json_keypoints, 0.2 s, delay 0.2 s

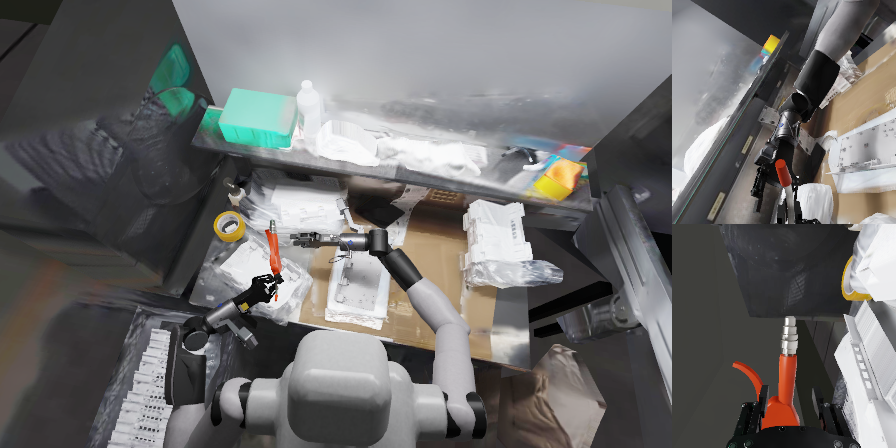R 455 161 223, 0 100 -8, 2 -8 -100, 47. L 318 197 256, 64 -77 -9, -46 -28 -84, 9. Camera 31 24 1232, 43 1 -90, 4 -100 0
{"right": {"points": [454.6, 41.3, 232.2, 454.0, 163.5, 256.2, 455.4, 158.3, 189.5]}, "left": {"points": [241.3, 288.7, 266.5, 310.9, 192.6, 243.6, 324.2, 200.7, 267.8]}}

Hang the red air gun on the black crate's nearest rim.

{"right": {"points": [454.1, 35.9, 232.8, 453.4, 158.1, 257.5, 454.7, 152.8, 189.4]}, "left": {"points": [234.7, 335.7, 284.3, 317.9, 251.8, 260.9, 327.9, 259.8, 276.3]}}
